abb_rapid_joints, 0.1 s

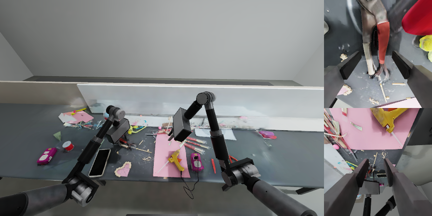R joints 141 -99 -103 -85 35 123 131, 522 -46 187, 2 42 -91, -100 4 0, 26. L joints -116 -95 117 -92 -8 117 -92, 598 277 30, 0 0 -100, 88 -47 0, 54. Torso joints 492. Base. Camera 139 1 711, 77 0 -63, 0 -100 0
T_ROB_R: MoveAbsJ [140.9,-98.7,-103.4,-85.2,35.0,122.8,130.7], vmax, fine, tool0;
T_ROB_R: g_MoveTo 25.8;
T_ROB_L: MoveAbsJ [-115.8,-95.4,116.7,-92.2,-7.7,117.4,-91.7], vmax, fine, tool0;
T_ROB_L: g_MoveTo 54.5;
Set_torso [492.0];
Set_base [0.0,0.0,0.0];

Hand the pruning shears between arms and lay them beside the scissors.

T_ROB_R: g_MoveTo 25.6;
T_ROB_L: MoveAbsJ [-115.6,-95.3,116.7,-91.9,-7.7,116.8,-91.7], vmax, fine, tool0;
T_ROB_L: g_MoveTo 52.8;
